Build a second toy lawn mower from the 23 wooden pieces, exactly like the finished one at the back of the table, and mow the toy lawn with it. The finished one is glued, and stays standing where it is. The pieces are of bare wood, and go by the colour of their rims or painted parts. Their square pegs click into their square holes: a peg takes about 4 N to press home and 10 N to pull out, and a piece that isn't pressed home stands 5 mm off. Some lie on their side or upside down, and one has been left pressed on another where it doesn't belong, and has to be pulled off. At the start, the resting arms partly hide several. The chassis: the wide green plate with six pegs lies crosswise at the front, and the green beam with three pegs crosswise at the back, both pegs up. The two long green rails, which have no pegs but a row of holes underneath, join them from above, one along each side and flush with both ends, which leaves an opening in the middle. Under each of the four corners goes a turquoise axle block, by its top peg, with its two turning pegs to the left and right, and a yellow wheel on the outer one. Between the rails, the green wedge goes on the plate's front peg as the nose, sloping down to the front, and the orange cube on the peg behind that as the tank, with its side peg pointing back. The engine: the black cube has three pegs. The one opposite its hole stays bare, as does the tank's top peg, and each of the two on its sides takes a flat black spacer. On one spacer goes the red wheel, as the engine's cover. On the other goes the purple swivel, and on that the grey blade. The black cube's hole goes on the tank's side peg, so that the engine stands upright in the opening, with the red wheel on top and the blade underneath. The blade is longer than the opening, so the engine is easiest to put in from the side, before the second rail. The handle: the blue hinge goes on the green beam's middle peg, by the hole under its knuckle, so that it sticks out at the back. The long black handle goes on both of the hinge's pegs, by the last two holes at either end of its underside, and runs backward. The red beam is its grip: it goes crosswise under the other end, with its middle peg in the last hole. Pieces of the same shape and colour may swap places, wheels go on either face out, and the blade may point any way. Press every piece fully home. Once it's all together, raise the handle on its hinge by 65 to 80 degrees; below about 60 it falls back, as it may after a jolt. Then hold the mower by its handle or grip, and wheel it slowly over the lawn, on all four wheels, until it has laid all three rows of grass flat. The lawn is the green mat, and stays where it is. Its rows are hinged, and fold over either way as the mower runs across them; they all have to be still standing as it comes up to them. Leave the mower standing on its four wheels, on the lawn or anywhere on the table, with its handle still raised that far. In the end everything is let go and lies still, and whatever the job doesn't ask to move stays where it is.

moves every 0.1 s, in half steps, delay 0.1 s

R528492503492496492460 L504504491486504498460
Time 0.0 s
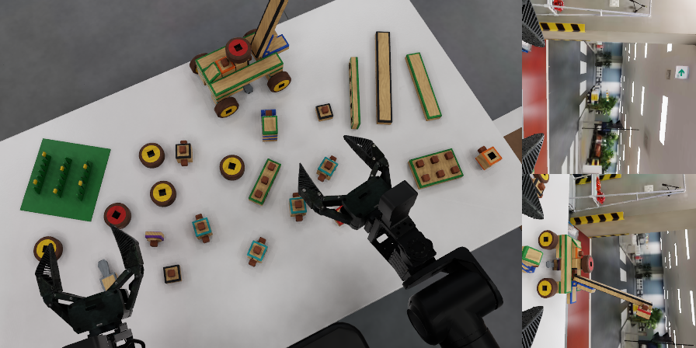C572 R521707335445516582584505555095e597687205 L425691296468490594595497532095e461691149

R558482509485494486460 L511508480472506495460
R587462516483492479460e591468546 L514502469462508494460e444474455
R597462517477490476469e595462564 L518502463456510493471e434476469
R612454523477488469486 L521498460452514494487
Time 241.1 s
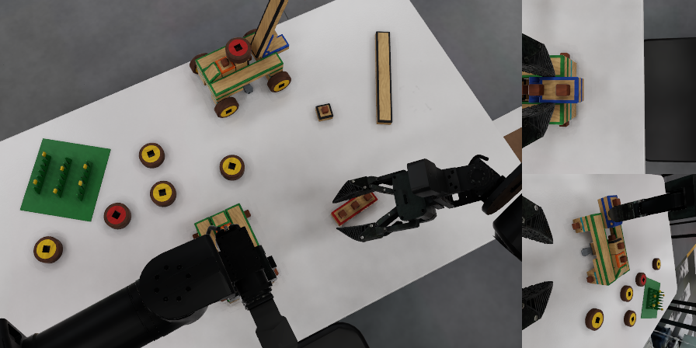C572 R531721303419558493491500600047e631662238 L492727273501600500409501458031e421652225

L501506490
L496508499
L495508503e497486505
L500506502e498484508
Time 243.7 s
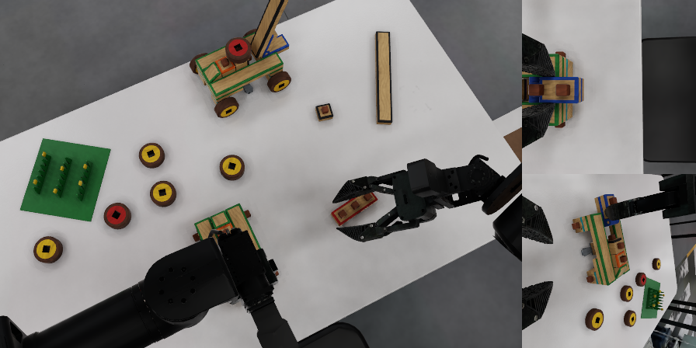C572 R531721303419558493491500600047e631662238 L492729273501600500409501458031e421650226

L499510498
L499510498e501494504
L499510496e501492504
L500500500
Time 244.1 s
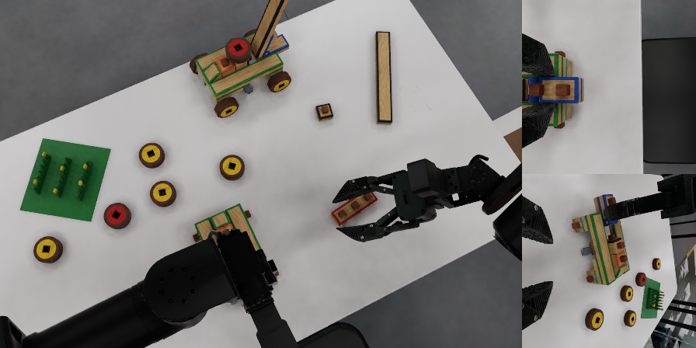C572 R531721303419558493491500600047e631662238 L492730273502600500409502458031e421650226

hold
hold
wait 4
L500500500500500500515
L500500500500500500515
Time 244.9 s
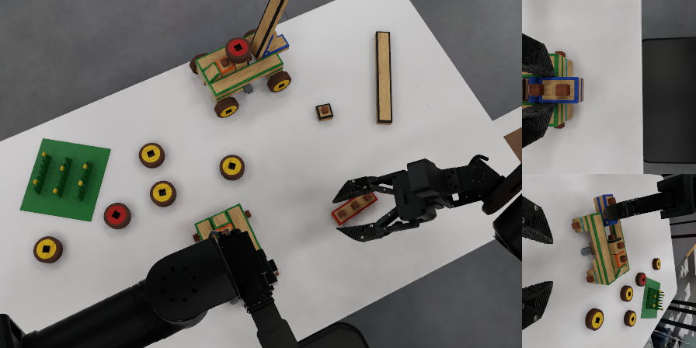C572 R531721303419558493491500600047e631662238 L492730273501600500409501458031e421649227

L500500500500500500513
L500498502500500500506
L500488502
L500478502
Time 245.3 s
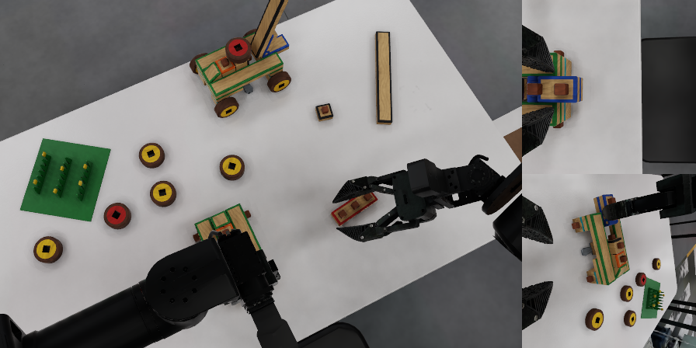C572 R531721303419558493491500600047e631662238 L492730272501600499409501458044e421649227

L499456504
L497440503
L497458505
L499484506
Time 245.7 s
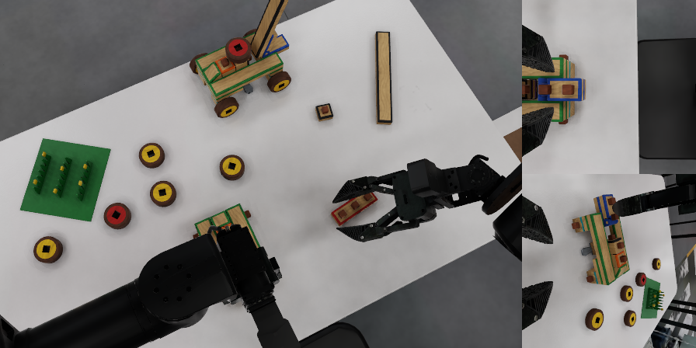C572 R531721303419558493491500600047e630662238 L492721273502600500409501458044e419647227

hold
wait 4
R501508529499520498500 L475486500499482489500
R501518560497540495500 L453474498497464479500
R500522579495556495500 L436472500496448468500
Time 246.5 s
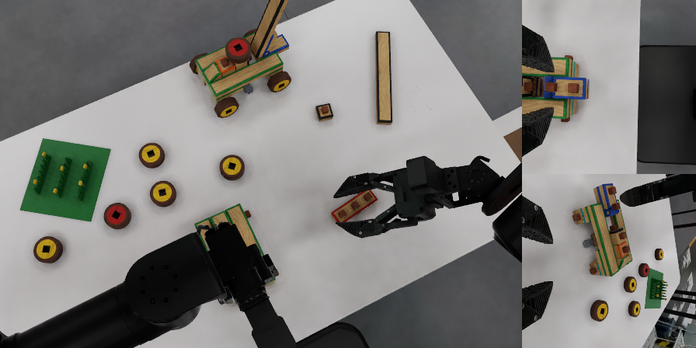C572 R531724309420560504506501600047e629665237 L487719273509600499415507447044e414646221

R500522589495564495500 L439472497495442462500
R498520595495572495500 L430478499493434461500
R495520600495576495500 L428482498492432459500
R491520601495576497500 L424490497493432457500
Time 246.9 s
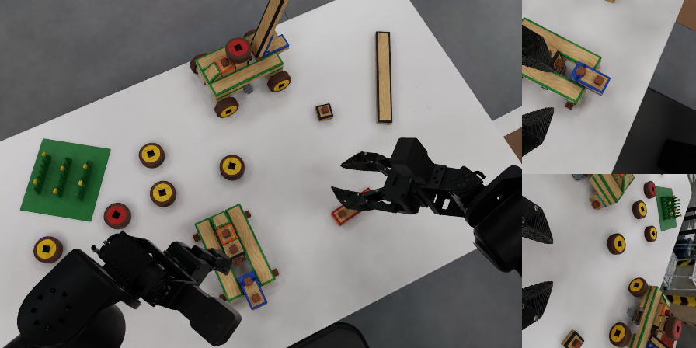C572 R534731329437566541555502583047e617676234 L475714272536593505452523416044e402646200

R488518602497576497500 L420494498492432459500
R487516598496574499500 L420502496492432459500
R484516593496570499500 L422506499492430459500
R484516585496560499500 L419516496490430460500
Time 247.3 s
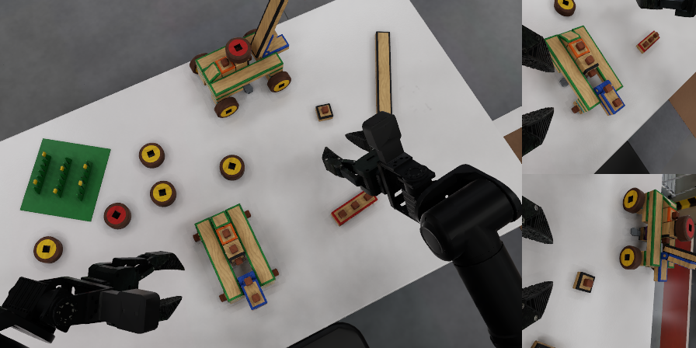C572 R536736348470570565590499543047e592689236 L460713272557578524506525404044e396643178

R483516576496550501500 L419520496490432460500
R487508544498528501500e448498534 L420526496492434461500
R486498515499508504500e503494521 L423532495491438463500
R505498505 L432536493491448469500
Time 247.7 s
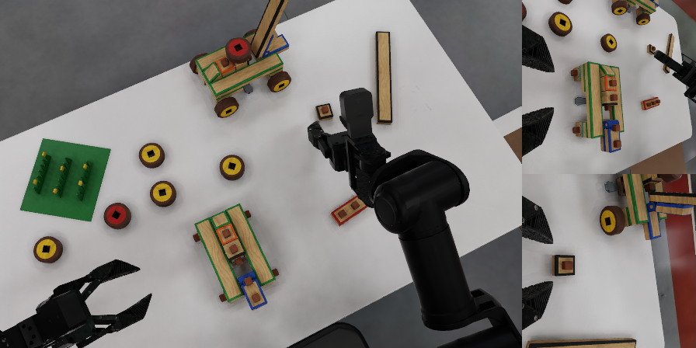C572 R533738358485571569598500522047e575692241 L445716273561562549555511417044e395640164

R503498503 L438538492492454473500
L467526493496474484500
Re513498507 L488518491497494497500
Re513498505
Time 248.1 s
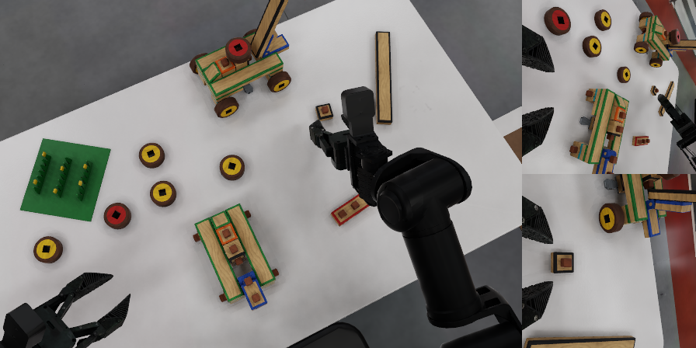C572 R533738358485571569598500522047e577692242 L437720272557557559571501430044e396639160

R504500501
hold
hold
hold
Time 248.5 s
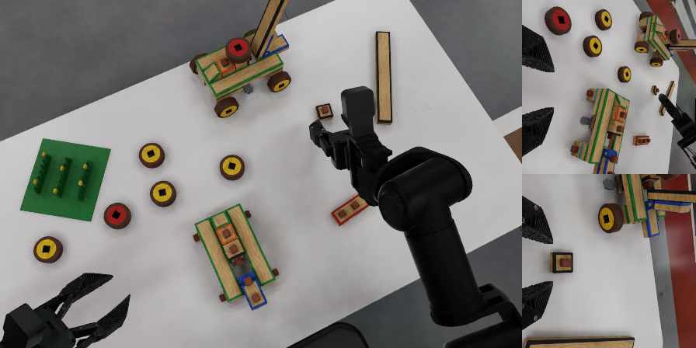C572 R534738358485571569598500522047e578691243 L437721272557557559571501430044e396639160

hold
hold
R497516514
R495530526
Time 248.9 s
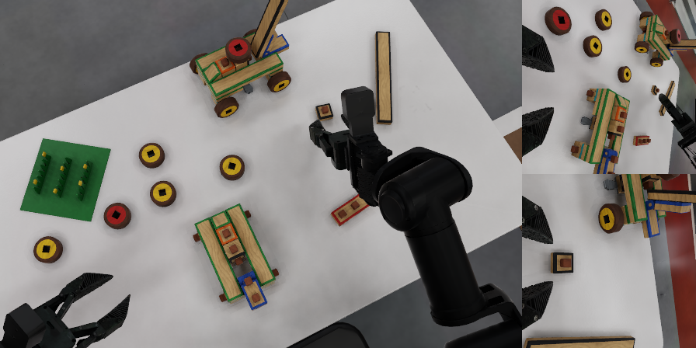C572 R533739359485571569598500522047e578691244 L437721272557557559571501430044e396639160

R493538533
R492538539e510486542
R493528529e515486539
R503518521
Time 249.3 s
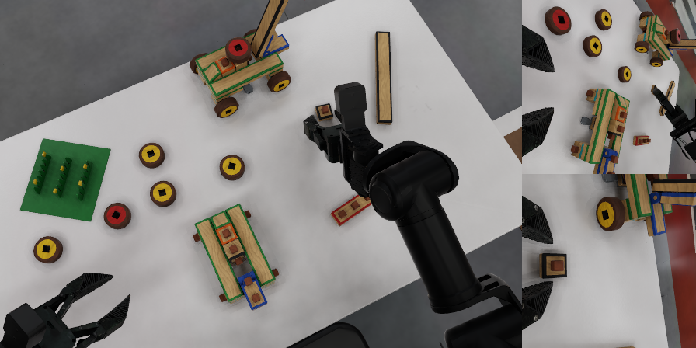C572 R532747365485571569598500521047e578690248 L437721272557557559571501430044e396639160

R499508512
R498504508
R499500506500500500460
R499498504500500500460e510494511
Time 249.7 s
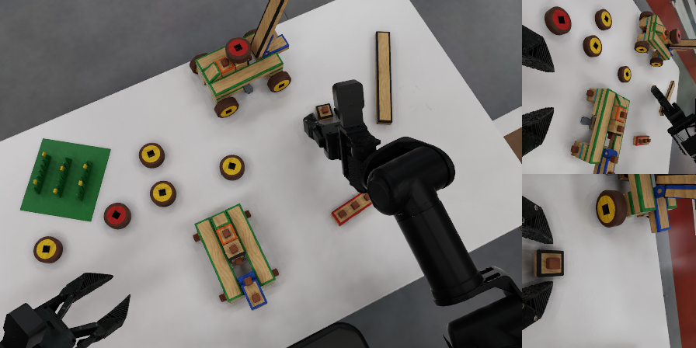C572 R532748366485571569598500522040e580689251 L437721272557557559571501430044e396639160

R500498502500500500461e510496509
R504500501499498498470
R502500500500500500470
R500500500500500500470
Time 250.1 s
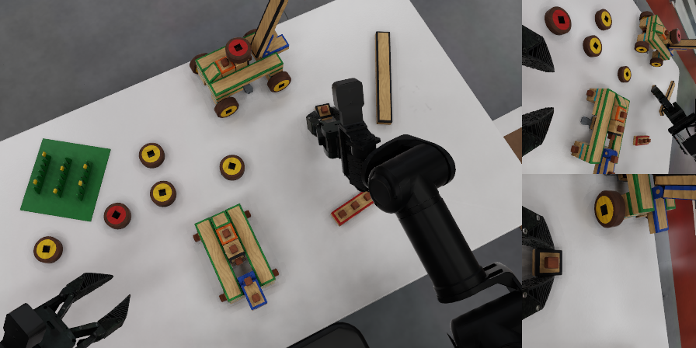C572 R532747367485571569598500522030e580688252 L437721272557557559571501430044e396639160

hold
hold
hold
hold
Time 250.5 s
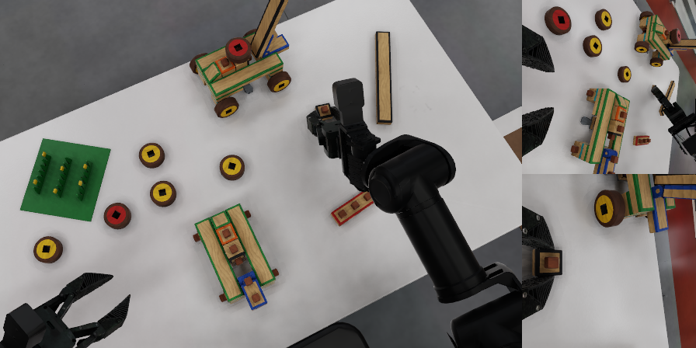C572 R532747367485571569598500522031e581688252 L437721272557557559571501430044e396639160

hold
R497468497
R496438493
R475420469504496501490
R454424437501492502490e505510472
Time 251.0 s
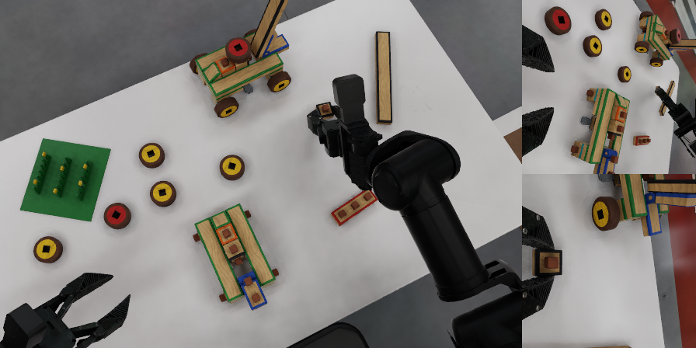C572 R531738364485571569597499523031e580689250 L437721272557557559571501430044e396639160

R437440407500490502490e500514459
R439444402502492500490
R429454391501492502490
R428456388501492502490
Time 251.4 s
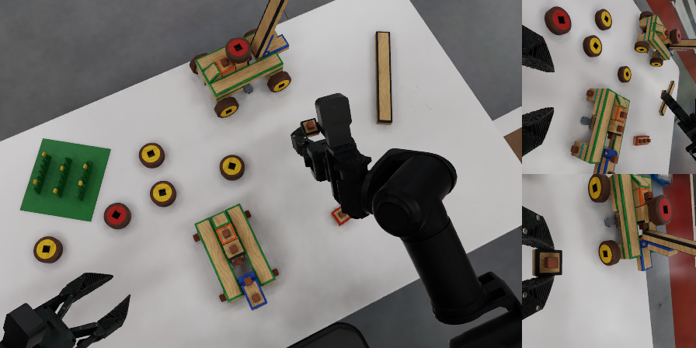C572 R519727344481571568596499528031e579691242 L437721272557557559571501430044e396639160

R426460388500492502490e483512452
R426460388499492504490e486508457
R431464389500490502490
R428464386500490502490
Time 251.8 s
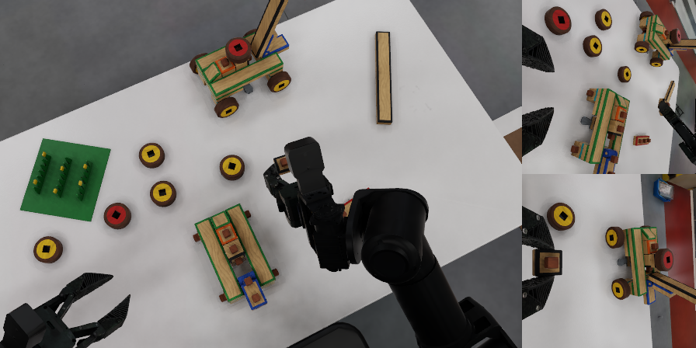C572 R505720322478571566594499533031e574694232 L437721272557557559571501430044e396639160

R424466385500492502490
R423470383500492502490e487502462
R426482386499490504490e501500471
R432492394500488502490
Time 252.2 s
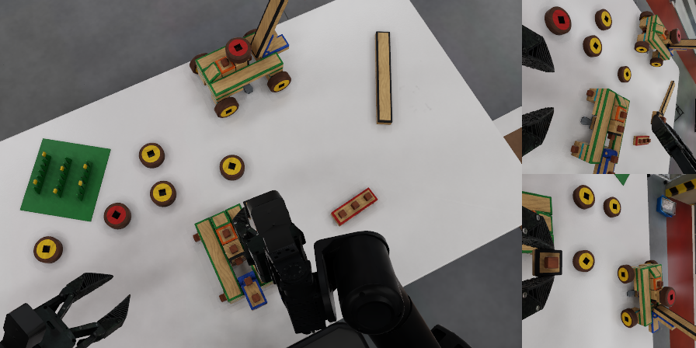C572 R491714300473571565592500538031e570694224 L437721272557557559571501430044e396639160

R455524425500492500490
R471550453498494501490
R493544480e539500516
R502516492e522500518
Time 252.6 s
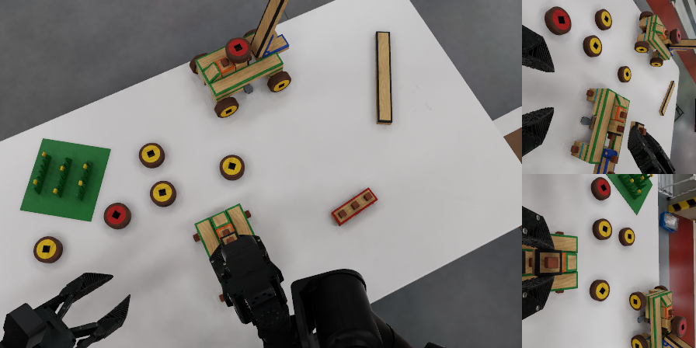C572 R484720289471572563591500542031e573694221 L437721272557557559571501430044e396639160

hold
hold
hold
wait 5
R500508500502500500490
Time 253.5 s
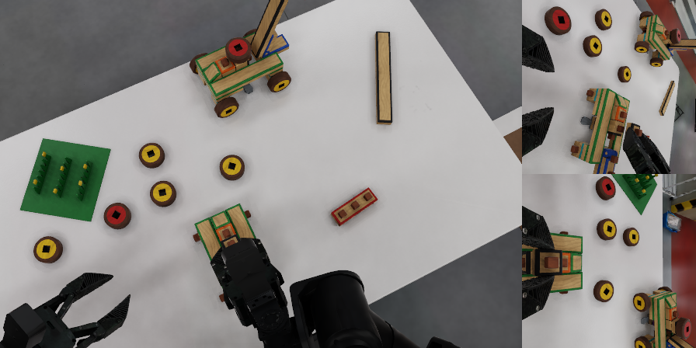C572 R485720289471572563591500542031e575694223 L437721272557557559571501430044e396639160

R500518500504500501490
R502524499
R503522497e526498519
R502512499e518498519
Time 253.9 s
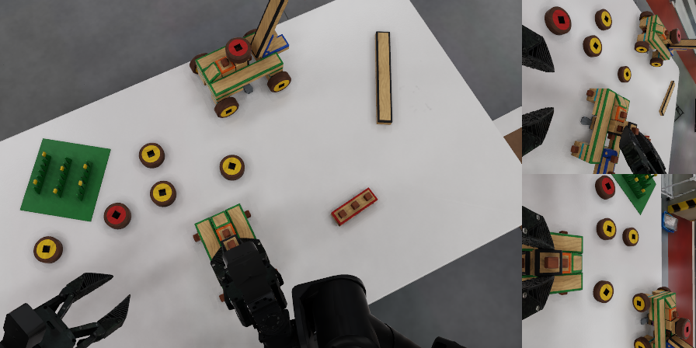C572 R484723289470570564591500542031e578694224 L437721272557557559571501430044e396639160

R502506500
hold
hold
hold
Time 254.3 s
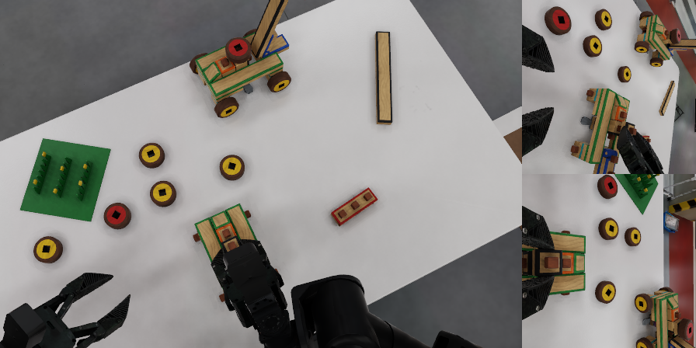C572 R485724290470570565591500542031e580694226 L437721272557557559571501430044e396639160

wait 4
R502502500
R502504500
R502506500
R500506498e514498516
R500506498e516498519
R500506500
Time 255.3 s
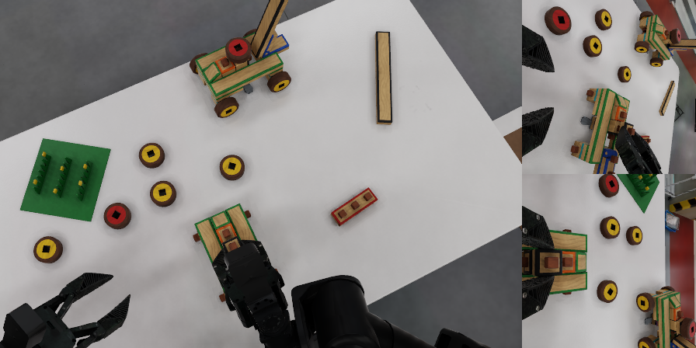C572 R485725290470570565591500542031e581694227 L437721272557557559571501430044e396639160

R500506500
R500506500
R500506500
hold
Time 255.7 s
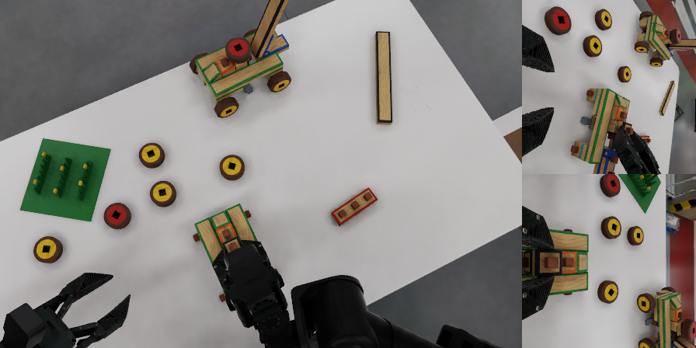C572 R485726290470570565591500542031e582693228 L437721272557557559571501430044e396639160

Re508498508
Re506498508
hold
hold
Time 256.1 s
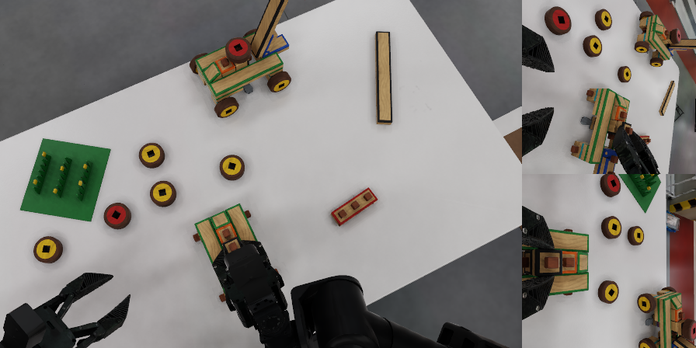C572 R485726290470570565591500542031e582693229 L437721272557557559571501430044e396639160

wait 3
R500502500
R500506498
R500508498
R502510499
R503512497e513498507
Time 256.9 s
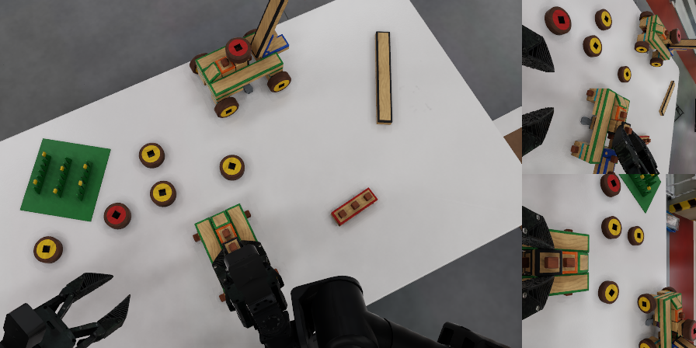C572 R485727290470570565591500542031e583693229 L437721272557557559571501430044e396639160

R503512497e514496508
R503512497
R503512497
R503514497
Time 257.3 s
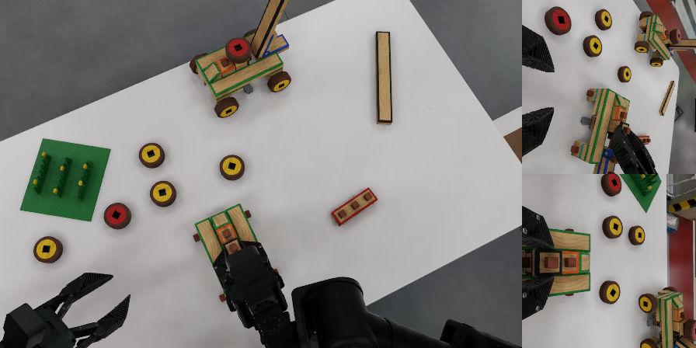C572 R485727289470570565591500542031e584693230 L437721272557557559571501430044e396639160

R500500500500500500490
hold
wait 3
R500502500500500500515
R500502500500500500515
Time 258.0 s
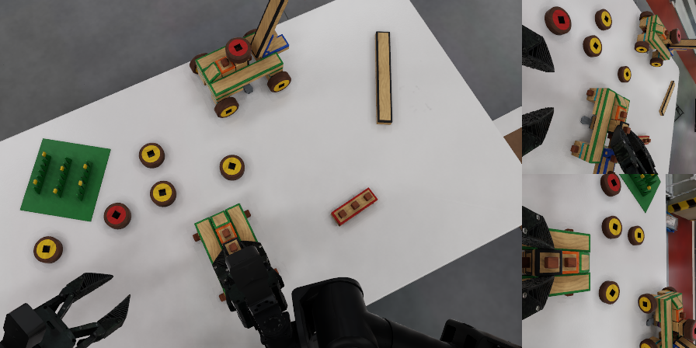C572 R485727290470570565591500542031e584693230 L437721272557557559571501430044e396639160

R500500498500500500514
R500498500500500500507
R502490492
R505484487
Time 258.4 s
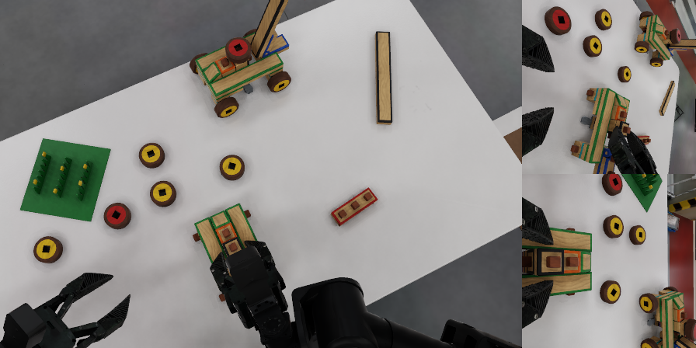C572 R485727289470570565591499542045e584693230 L437721272557557559571501430044e396639160

R509470473
R516460463
R509472473
R501490490
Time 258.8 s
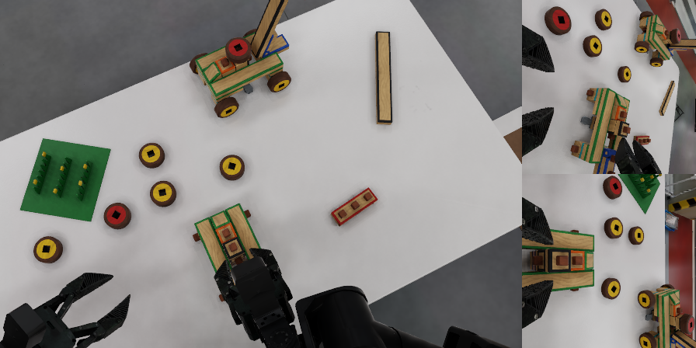C572 R488721284470570565591500542045e586693228 L437721272557557559571501430044e396639160

hold
hold
R526490519501490496500
R552482540502482490500
R583468577509474482500
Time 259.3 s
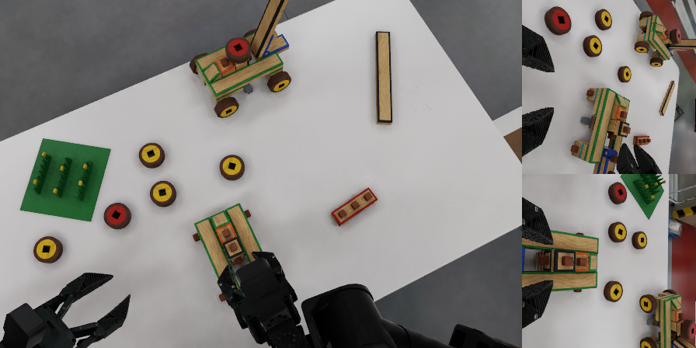C572 R492721286468571562587497549045e590690233 L437721272557557559571501430044e396639160

R593464588508464477500
R607462606511456472500e583436612
R612462611514450469500e599402622
R615468616515446465500
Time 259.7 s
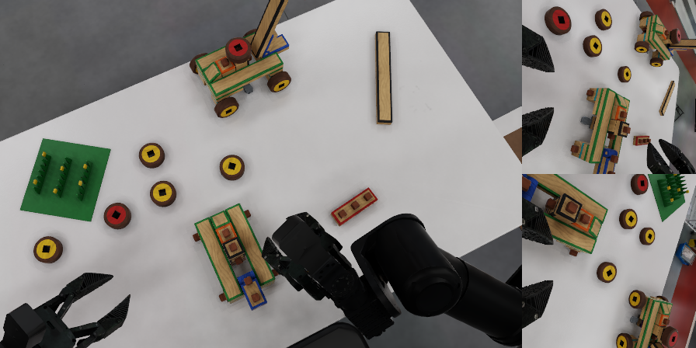C572 R510716301461576552564482575045e606678251 L437721272557557559571501430044e396639160

R619472617516442461500
R619478617515436456500e611280589
R623484616514426452500e598270560
R627494617513422448500e575304530
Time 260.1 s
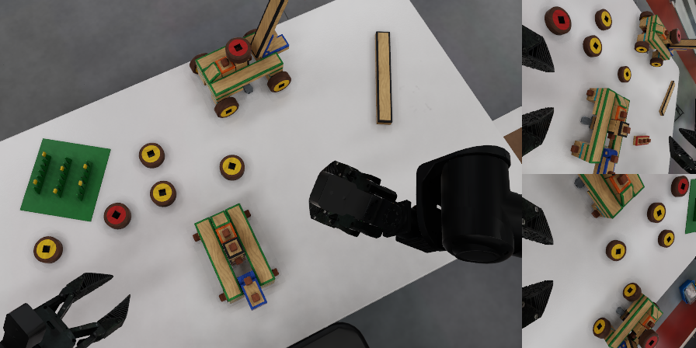C572 R525712319459580544529466589045e622652266 L437721272557557559571501430044e396639160

R616500588510438453500e551360509
R627506591510428447500e538394495
R626514596511424443500e522436493
R621526599511420443500e506476501
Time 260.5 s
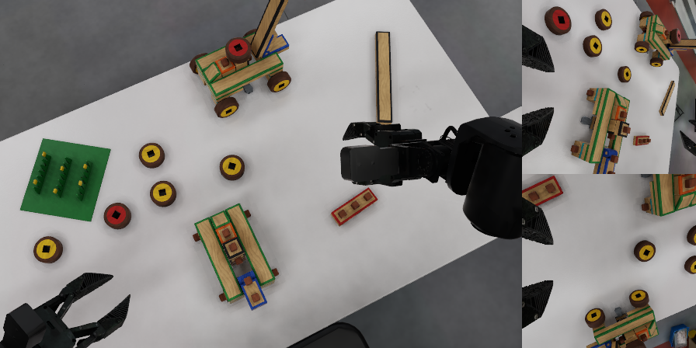C572 R541712335464587533479458588045e629634270 L437721272557557559571501430044e396639160

R609536598510422445500
R593538594511426449500
R566542587510430455500
R549546581509432457500
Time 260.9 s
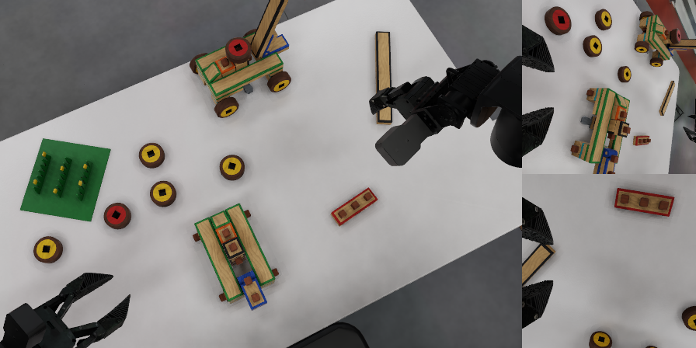C572 R559719352483595524423471557045e624636274 L437721272557557559571501430044e396639160

R531550572508436461500
R518552565507440465500
R506554555506448470500
R498556547505456474500
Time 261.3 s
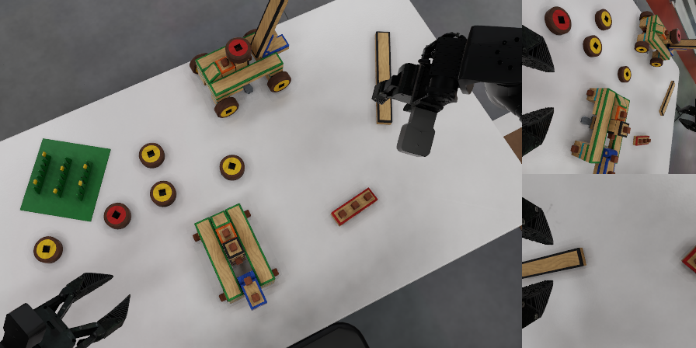C572 R565731365498597525402493516045e610642283 L437721272557557559571501430044e396639160

R495532526502476486500
R494508509501494496500
R499496504
hold
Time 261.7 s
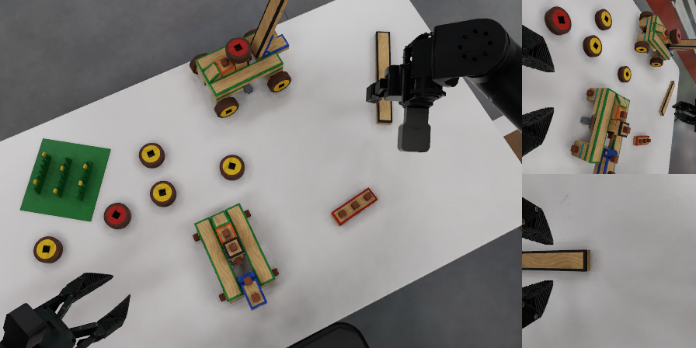C572 R564735368500596527400499506045e602644288 L437721272557557559571501430044e396639160

hold
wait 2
R504520507
R507542512
R503554511
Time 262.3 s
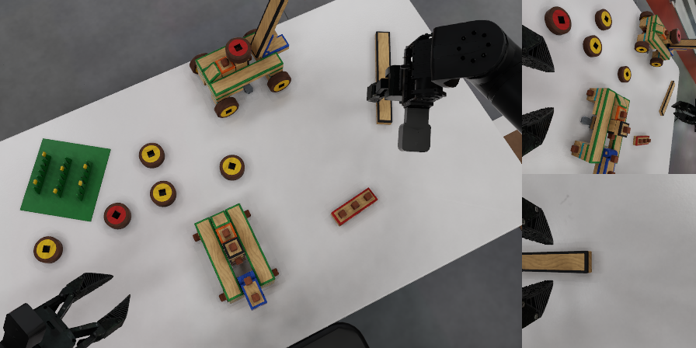C572 R565739370501596527400499506045e600645288 L437721272557557559571501430044e396639160

R497554512
R496540509
R497526505
R497512503
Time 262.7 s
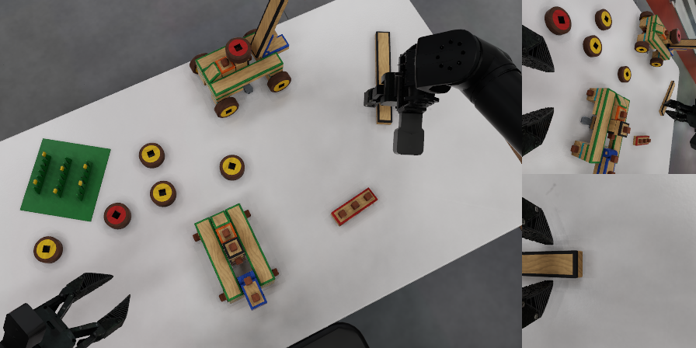C572 R565747371501596527400499506045e595647290 L437721272557557559571501430044e396639160

R498506501
R498502501500500500460
R498500501500500500460
R496500501500500500462
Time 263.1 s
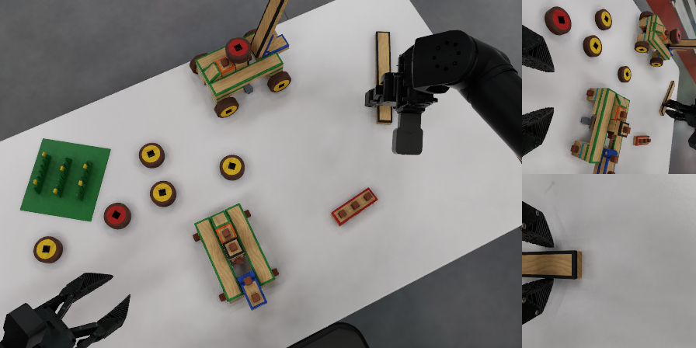C572 R565747372501596527400499506031e593647290 L437721272557557559571501430044e396639160

R495502497500500500470
R497504497500498500470
R497504497500498502470
hold
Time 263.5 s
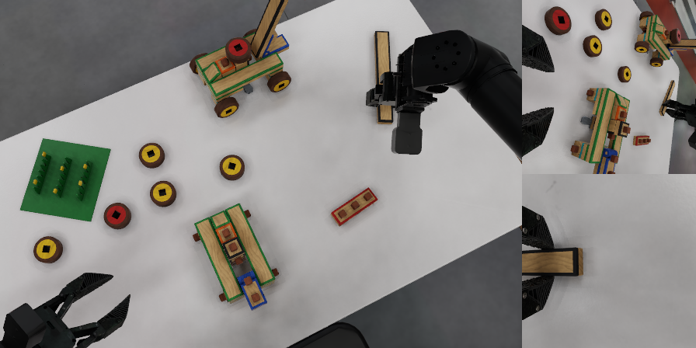C572 R565747372501596527400499506031e594647290 L437721272557557559571501430044e396639160

R499502498
R499502498
R499504496
R499504498
R499502498
R499502498
R499504496
R498470493499496498490
R495436488498492500490
R475420461501478502490
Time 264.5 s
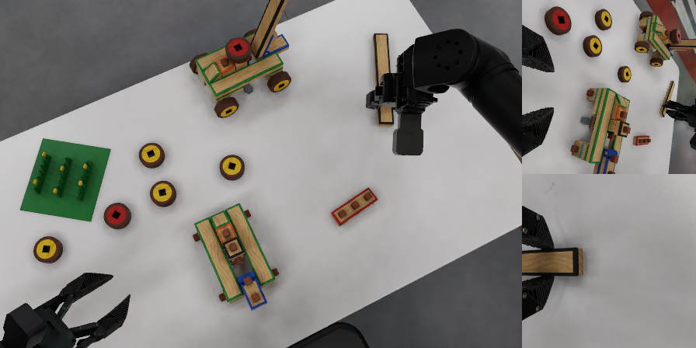C572 R564743370501597525400500503031e598646289 L437721272557557559571501430044e396639160

R461424428504468501490
R447446391502462500490
R444460382500462500490
R441470375500460500490
